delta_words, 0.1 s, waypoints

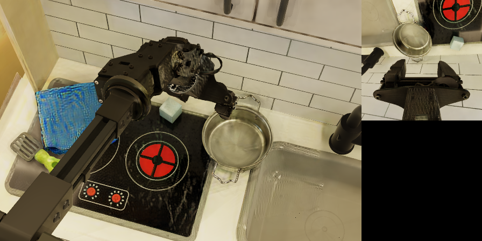R 32 670 377, 34 91 23, -86 20 47, 54. Camera 795, 0 89 46, 100 0 0

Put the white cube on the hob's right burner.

R left 25 down 34 away 20 cw 4 tipleft 5 close 4
